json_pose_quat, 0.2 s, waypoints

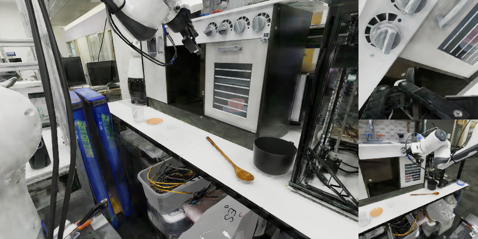R 655 120 410, 83 -2 -56, -48 -56 -68, 88. Camera 63 -335 384, 67 65 -35, 69 -73 -3
{"arm": {"position": [0.655, 0.120, 0.410], "rotation": [0.213, -0.778, 0.420, -0.416], "gripper": 0.088}}

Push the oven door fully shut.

{"done": true}
